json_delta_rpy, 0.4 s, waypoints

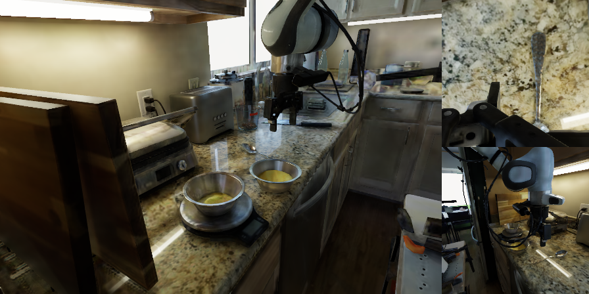R 469 -232 126, 0 0 -100, 28 96 0, 88. Camera 197 450 374, 56 -73 -39, -81 -59 -6

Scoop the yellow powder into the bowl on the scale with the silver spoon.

{"done": true}
